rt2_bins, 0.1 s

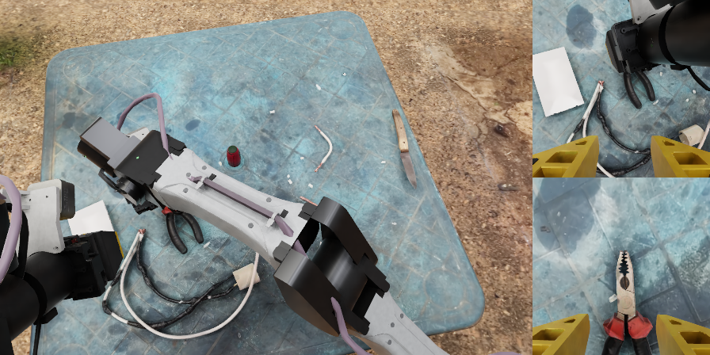R 422 137 70, 38 13 -92, 32 -95 0, 41. L 279 194 221, 58 -22 -79, -9 -97 21, 32. Camera 99 3 698, 44 -9 -90, -20 -98 0

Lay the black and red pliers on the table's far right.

0 129 128 119 128 128 131 141 128 128 128 128 128 128 166
